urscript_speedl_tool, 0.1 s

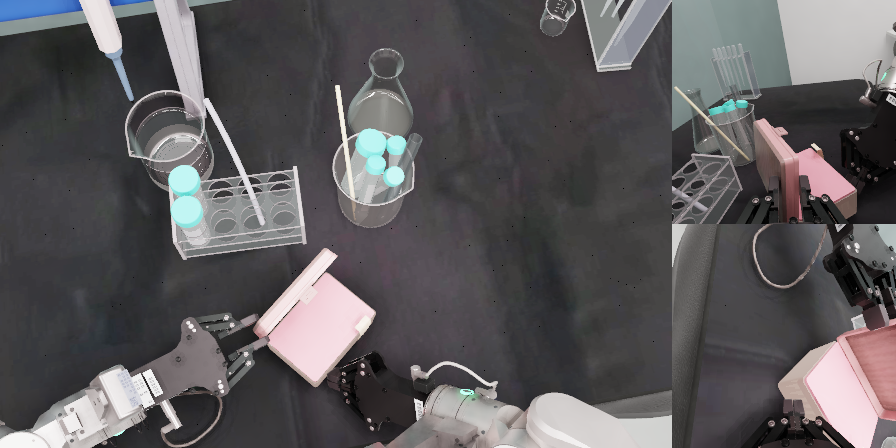R 0 963 150, -74 57 35, -11 -62 77, 0. L -88 888 188, 88 4 48, 46 17 -87, 18. Camera 985, 0 94 33, 100 0 0

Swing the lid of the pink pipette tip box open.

speedl(in_tool([-0.002, 0.014, 0.013, -0.03, -0.01, -0.01]), a=5) # right
rq_move(255) # right
speedl(in_tool([-0.010, -0.033, -0.010, 0.01, 0.21, -0.53]), a=5) # left
rq_move(255) # left
